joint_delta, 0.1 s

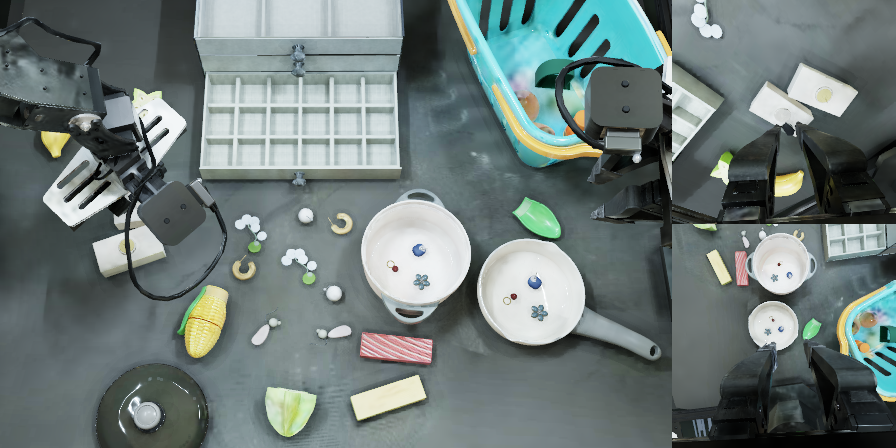R joints -6 -42 41 1 65 0, 18 -237 221, 3 43 -90, 100 -9 -1, 25. L joints 17 -4 41 1 53 58, 88 210 55, 0 2 -100, -74 68 1, 13. Camera -254 -2 850, 36 -1 -93, 0 -100 1

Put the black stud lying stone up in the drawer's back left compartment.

R500500500500500500499 L502500498502500499487
